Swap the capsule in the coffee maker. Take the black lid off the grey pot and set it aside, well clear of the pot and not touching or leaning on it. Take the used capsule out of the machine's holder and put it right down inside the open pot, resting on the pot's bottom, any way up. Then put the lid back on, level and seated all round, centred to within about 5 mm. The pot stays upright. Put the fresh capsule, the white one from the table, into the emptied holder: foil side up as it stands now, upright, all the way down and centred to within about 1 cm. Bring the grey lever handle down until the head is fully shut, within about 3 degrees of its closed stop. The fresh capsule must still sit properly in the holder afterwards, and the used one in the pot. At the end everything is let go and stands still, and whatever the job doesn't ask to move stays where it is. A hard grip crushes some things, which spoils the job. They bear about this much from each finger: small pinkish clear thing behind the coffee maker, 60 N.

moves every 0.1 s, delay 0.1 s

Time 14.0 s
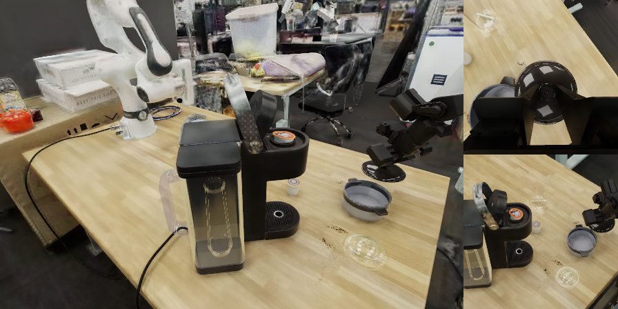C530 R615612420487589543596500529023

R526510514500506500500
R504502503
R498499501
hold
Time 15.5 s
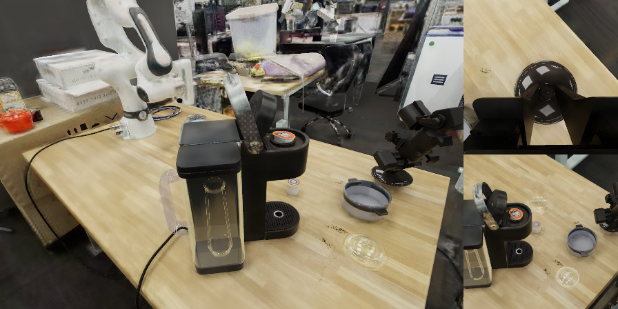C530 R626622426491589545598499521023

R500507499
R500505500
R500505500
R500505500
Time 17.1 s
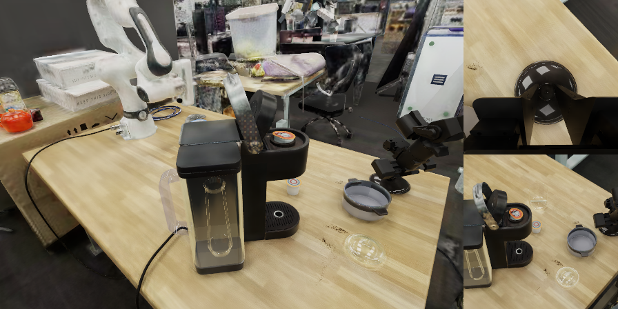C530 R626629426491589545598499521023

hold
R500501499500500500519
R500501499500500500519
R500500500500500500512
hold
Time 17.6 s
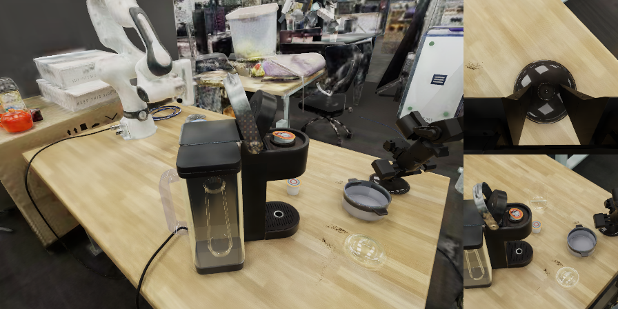C530 R626629426491589545598499521042

hold
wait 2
R501494497500500500508
R501489494500500500508
R502481491500500500520
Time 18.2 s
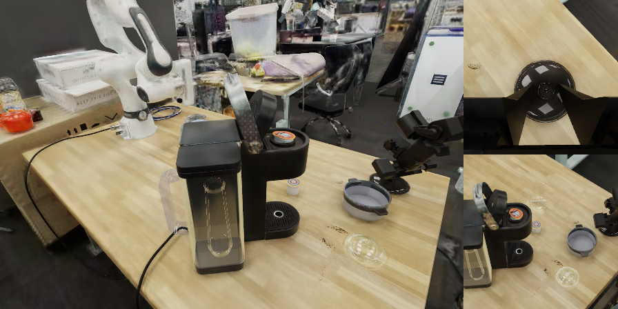C530 R626628425491589545598499521048

R502475488500500500515
R502473487500500500522
R502475488500500500512
R502481491500500500514
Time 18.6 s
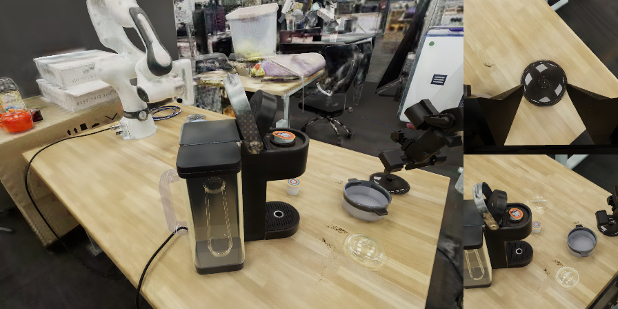C530 R627618421491589545598499521077

R502486493
R501494496
R500498499
hold
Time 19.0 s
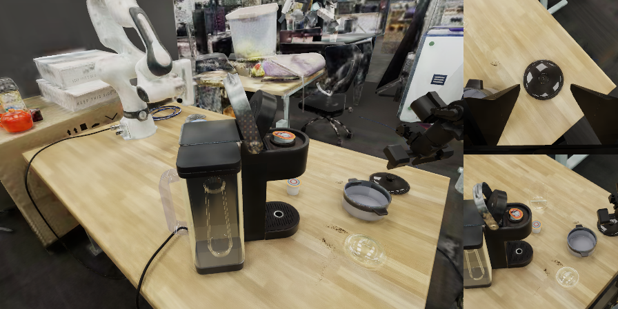C530 R628613419491589545598499521086

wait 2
R489493501501497501500
R458476502505489502500
R418451499510480504500
R384428486513471507500
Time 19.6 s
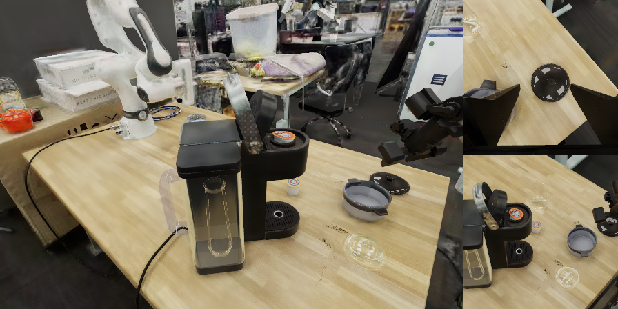C530 R617607419485587547596500529086

R367414465514466509500
R417445472509479506500
R421443458509478507500
R408429437511472509500
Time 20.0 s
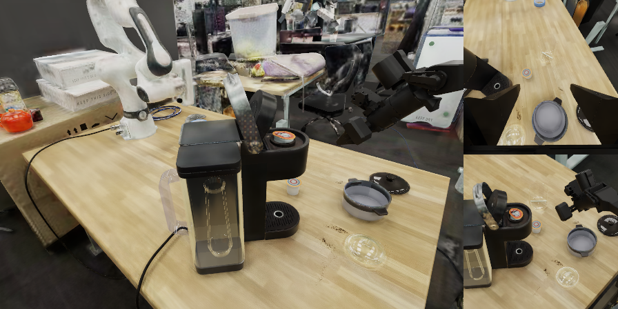C530 R575581409458576549578503563086

R430445449508479506500
R446450448507482507500
R455454447506483506500
R459460449505484505500
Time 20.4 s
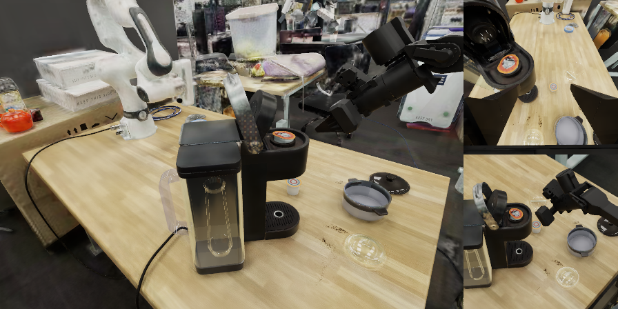C530 R547559387437566542556501583086

R482479475502492504500
R500498499
R501502501
hold
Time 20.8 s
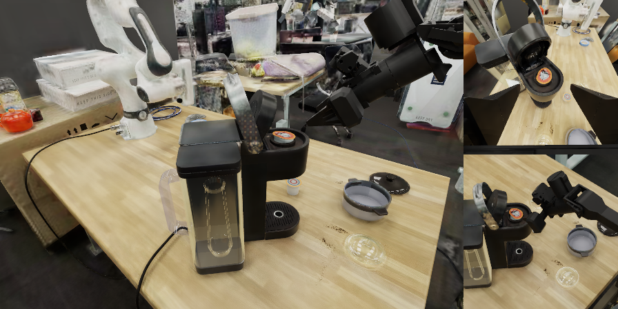C530 R540551377430561536547501589086

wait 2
R495504502501502501494
R491508504502505501494
R489509505502505502495
R493506503501503501500
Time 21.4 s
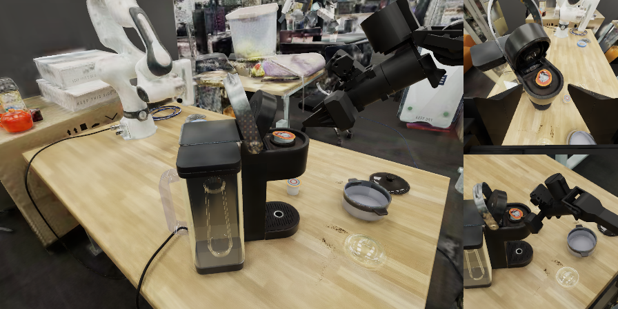C530 R537553379431560541551500586080

R494506504501503502489
R492508505501504502489
R490510505501504502491
R491508505501503501500
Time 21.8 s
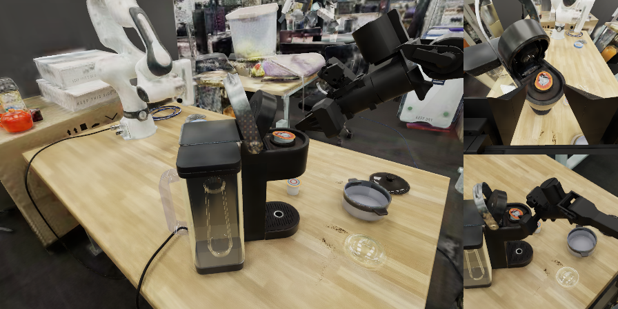C530 R534555380431557544554500584062

R492507504501503501500
R492507504501503501500
R493505504
R494505503500501501494
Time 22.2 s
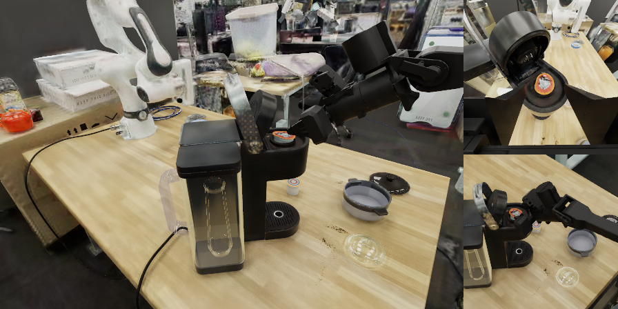C530 R531558381432556548557500582064

R495505503500501501494
R496505503
R496506503
R496504503
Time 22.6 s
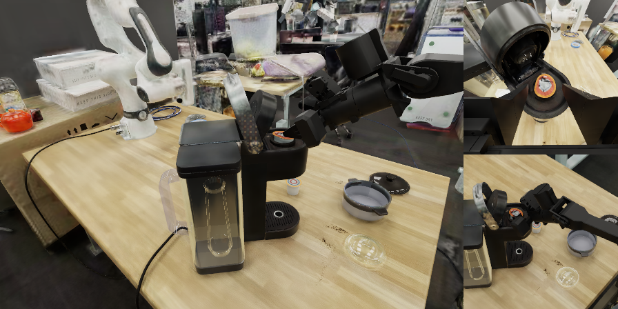C530 R529561383432555548558500581058

R497503503501501500500
R497502502
R497503501
R497503503
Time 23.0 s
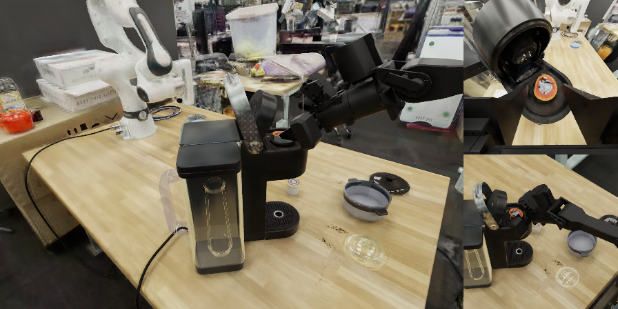C530 R528562383433555549559499581058

R498502502
R498501502500501501500
R498502502
R497503502
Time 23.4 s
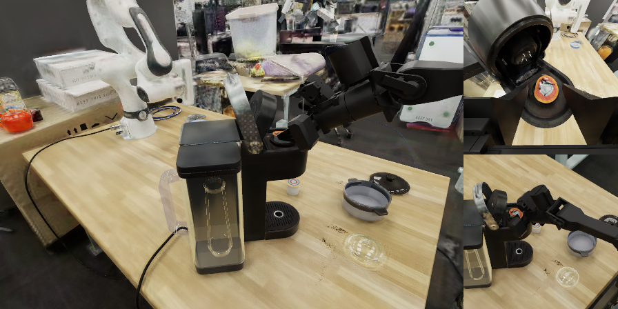C530 R527563384433554550559500581058

R497505501
R497503501500500500495
R497502502
R497501502
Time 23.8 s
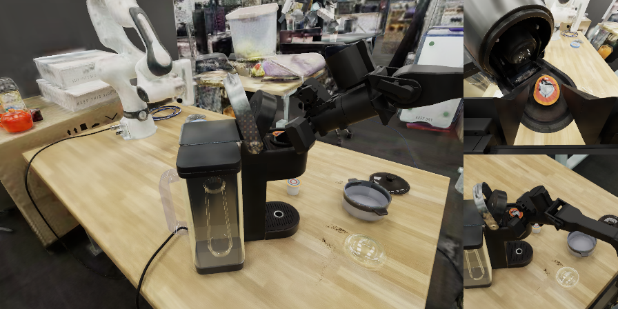C530 R526564385433555550560500580050

hold
hold
R501500500500500500494
R500500500500500500494
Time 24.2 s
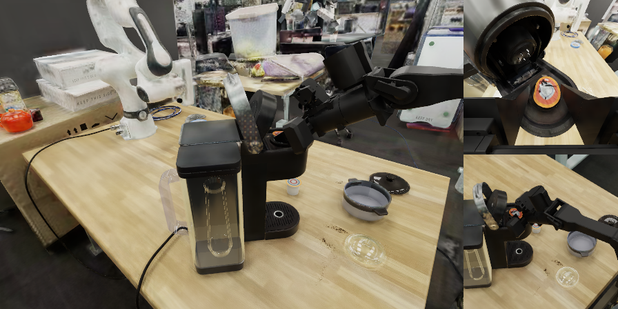C530 R525565385433555550560500580051

R500501500500500500489
R500500500500499500489
R500500499500499500489
R500500501500500500489
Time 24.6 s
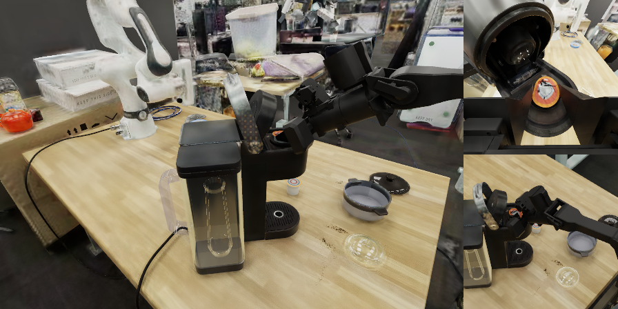C530 R525565385433554550560500580041

R500500500500500500489
R501500501500500500494
R500501500500500500494
R500500500500500500494
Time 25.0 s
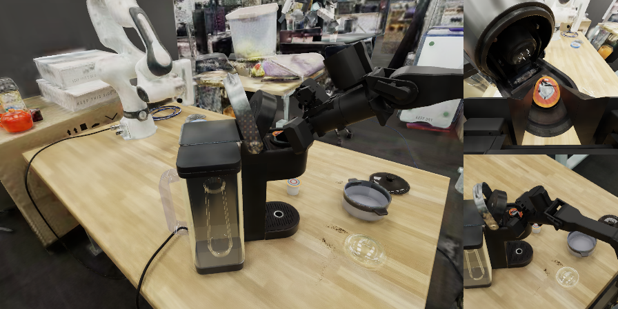C530 R525565385433554550559500580039

R500500500500500500505
hold
hold
R500492500
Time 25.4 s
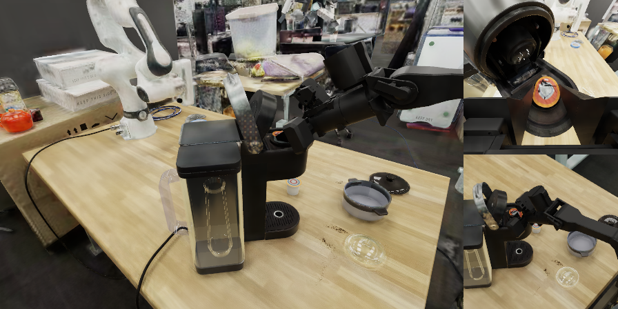C530 R525565385433554550559500580040

R500483500
R501477500
R501475500
R514473505501502500500
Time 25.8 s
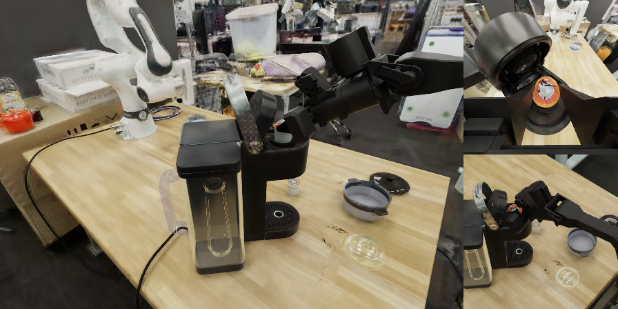C530 R525558385433554550560500580040

R526471508501504501500
R535470511501505502500
R538471510501505502500
R530480508501504501500
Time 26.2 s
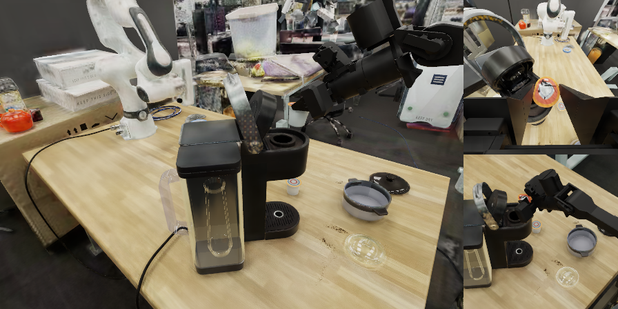C530 R536547389435553554564500577040

R521486506501503501500
R509494503
R503499501
hold
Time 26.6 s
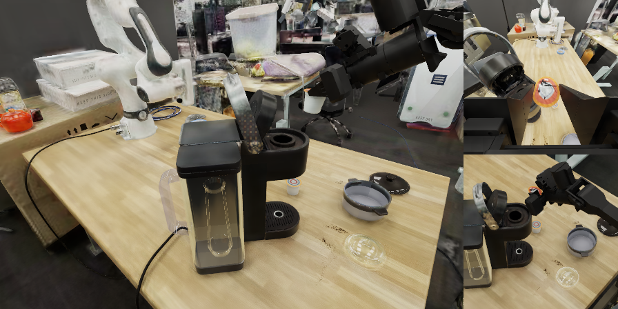C530 R543542391436552557567500575040

hold
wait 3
R501505502500501499500
R507517508498503498500
R516534516496505496500
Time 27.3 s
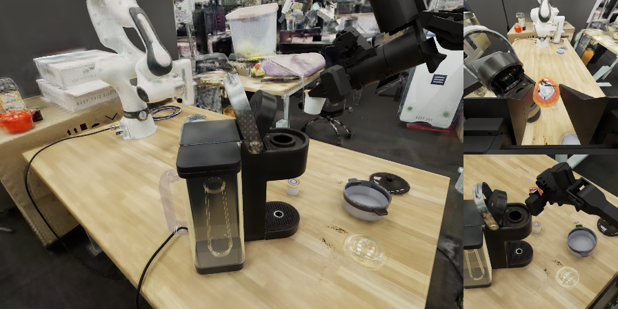C530 R543543392437552557567500575040

R525551523495506495500
R534563525494508494500
R542570522492509493500
R549574517491510493500
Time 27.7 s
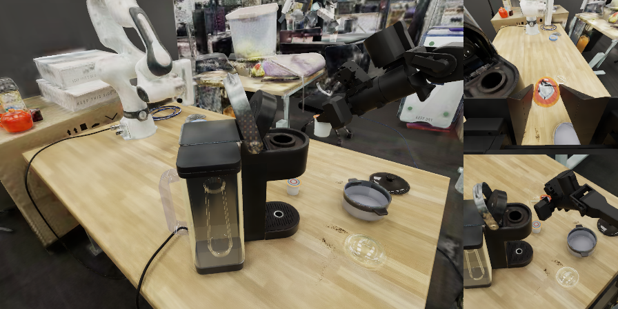C530 R555564400447561558574500568040

R552574510491509493500
R554570504492509494500
R551563498492508494500
R544552493493507496500
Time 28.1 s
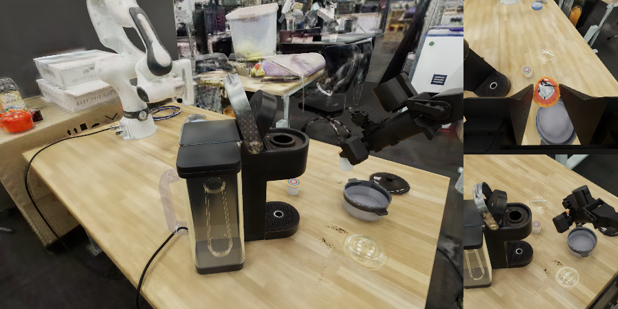C530 R579596403462574556583500556040

R535538492495506497500
R521523494497504498500
R507507498
hold
